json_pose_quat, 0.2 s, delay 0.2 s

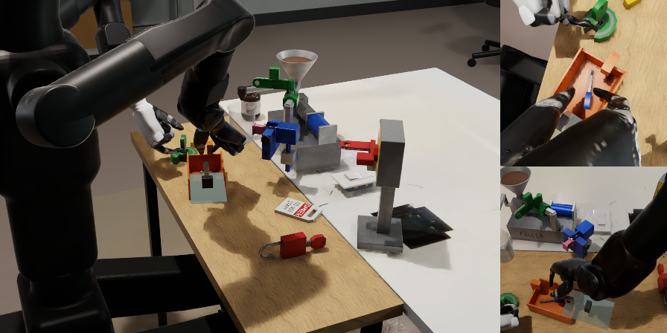R 357 108 88, -21 46 -86, 97 23 -12, 24, tips 14 89 169, 14 130 189, 6 91 124, -9 97 116, -31 110 118. L 339 245 62, 89 4 -46, -34 -61 -71, 46, tips -13 89 164, -13 155 170, -3 111 116, 11 112 111, 34 113 109. Camera -107 -1126 768, 37 79 -48, 91 -42 0
{"right": {"position": [0.357, 0.108, 0.088], "rotation": [0.234, -0.612, -0.747, -0.113], "gripper": 0.024, "thumb": [0.014, 0.089, 0.169], "index": [0.014, 0.130, 0.189], "middle": [0.006, 0.091, 0.124], "ring": [-0.009, 0.097, 0.116], "little": [-0.031, 0.110, 0.118]}, "left": {"position": [0.339, 0.245, 0.062], "rotation": [0.245, -0.773, 0.366, -0.457], "gripper": 0.046, "thumb": [-0.013, 0.089, 0.164], "index": [-0.013, 0.155, 0.170], "middle": [-0.003, 0.111, 0.116], "ring": [0.011, 0.112, 0.111], "little": [0.034, 0.113, 0.109]}}

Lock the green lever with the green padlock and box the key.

{"right": {"position": [0.357, 0.109, 0.106], "rotation": [0.236, -0.614, -0.745, -0.112], "gripper": 0.030}, "left": {"position": [0.346, 0.244, 0.055], "rotation": [0.242, -0.774, 0.368, -0.454], "gripper": 0.052, "thumb": [-0.013, 0.090, 0.164], "index": [-0.013, 0.154, 0.170]}}
